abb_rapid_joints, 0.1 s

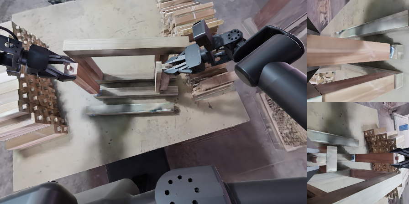R joints -48 -102 56 -111 -65 2 62, 368 -327 281, 19 80 -56, 97 -23 -1, 20. L joints 62 142 64 -97 -109 -17 53, 451 16 281, -17 -68 -71, 97 -23 -1, 45. Camera 149 -201 725, 24 -8 -97, -27 -96 1
T_ROB_R: MoveAbsJ [-48.0,-102.4,55.8,-111.4,-64.6,2.1,61.9], vmax, fine, tool0;
T_ROB_R: g_MoveTo 19.8;
T_ROB_L: MoveAbsJ [62.3,142.0,63.7,-96.6,-108.8,-17.5,52.8], vmax, fine, tool0;
T_ROB_L: g_MoveTo 44.7;

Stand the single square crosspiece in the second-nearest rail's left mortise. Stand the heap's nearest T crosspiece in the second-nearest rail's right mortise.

T_ROB_R: g_MoveTo 0.0;
T_ROB_L: MoveAbsJ [62.6,142.1,63.6,-96.4,-109.1,-17.0,52.5], vmax, fine, tool0;
T_ROB_L: g_MoveTo 0.0;
